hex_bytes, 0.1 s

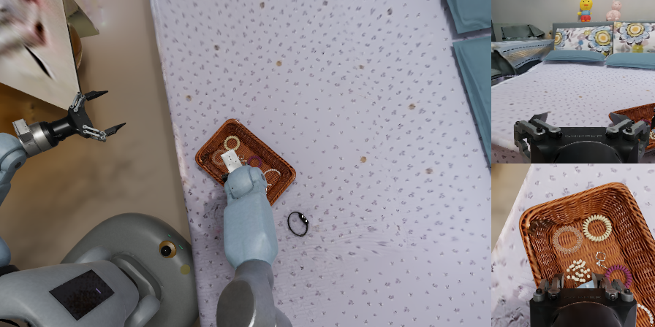R -37 1134 129, -13 97 22, 87 0 49, 48. L -353 918 282, 83 29 48, 50 0 -86, 104. Camera 1166, 0 99 13, 100 0 0

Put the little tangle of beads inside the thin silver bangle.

7FB7F8825800800800886800800800800800800000
